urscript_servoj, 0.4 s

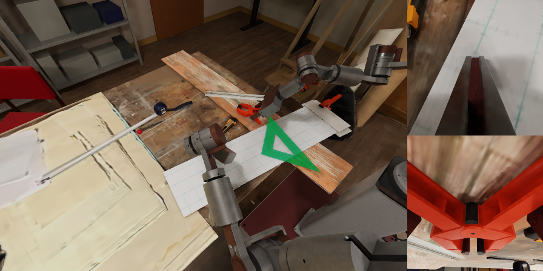R joints 147 -87 -148 -67 34 73 -153, 575 -46 31, 46 22 -86, -42 91 1, 78. L joints -106 -81 111 -95 -48 82 55, 515 231 37, 11 -63 -77, -98 -18 0, 0. Camera 222 595 725, 46 -39 -79, -64 -76 0
servoj([2.5702, -1.5263, -2.5748, -1.1749, 0.5956, 1.2776, -2.6778]) # right
rq_move(19) # right
servoj([-1.8424, -1.4053, 1.9431, -1.6501, -0.8306, 1.4375, 0.9540]) # left
rq_move(255) # left

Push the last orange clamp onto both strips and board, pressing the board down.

servoj([2.5610, -1.5166, -2.5758, -1.1980, 0.5921, 1.2843, -2.6691]) # right
rq_move(100) # right
